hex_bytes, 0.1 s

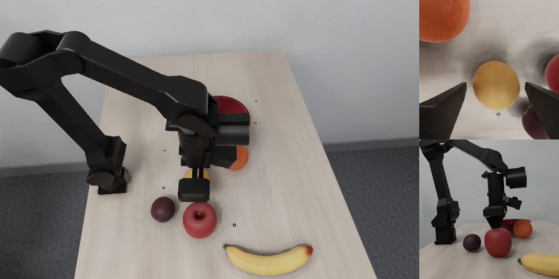R -30 587 330, 1 100 1, -2 1 -100, 74. Camera 633, 0 80 60, 100 0 0

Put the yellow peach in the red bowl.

7FD80182780080080033C
